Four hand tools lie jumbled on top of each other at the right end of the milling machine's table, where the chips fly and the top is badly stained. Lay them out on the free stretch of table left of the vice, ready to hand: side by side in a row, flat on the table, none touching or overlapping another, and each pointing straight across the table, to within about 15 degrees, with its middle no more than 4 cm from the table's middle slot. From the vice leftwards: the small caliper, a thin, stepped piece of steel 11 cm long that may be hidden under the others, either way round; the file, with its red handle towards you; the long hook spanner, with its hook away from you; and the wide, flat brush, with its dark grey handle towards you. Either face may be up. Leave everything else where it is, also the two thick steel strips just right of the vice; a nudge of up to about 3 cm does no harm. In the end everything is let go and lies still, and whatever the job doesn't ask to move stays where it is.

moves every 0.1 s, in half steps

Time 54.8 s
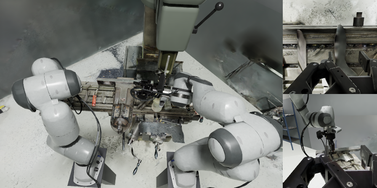C556 R487687388403500522522509597060e576610286 L363753409500600501400500506051e415615332

L500410476
L501424480
L500448484
L501464492
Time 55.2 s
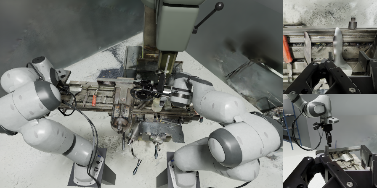C556 R487687388403500522522509597060e576610286 L363738405500600501400500505051e405611313

L501484496
L500496500
hold
hold
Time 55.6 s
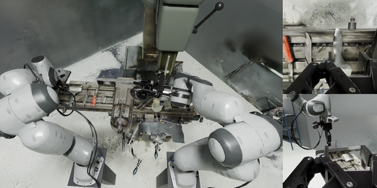C556 R487687388403500522522509597060e576610286 L363737404500600500400500505051e404611310

hold
hold
hold
hold
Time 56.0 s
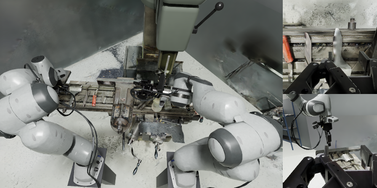C556 R487687388403500522522509597060e576610286 L363737405500600500400500505051e404611310

hold
hold
hold
hold
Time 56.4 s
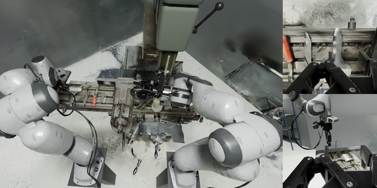C556 R487687388403500522522509597060e576610286 L363737405500600501400500505051e404611311

hold
hold
hold
hold
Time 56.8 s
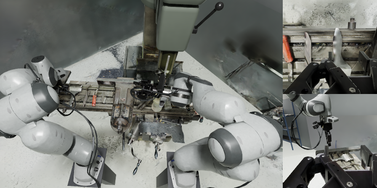C556 R487687388403500522522509597060e576610286 L363737405500600501400500505051e405611311

done
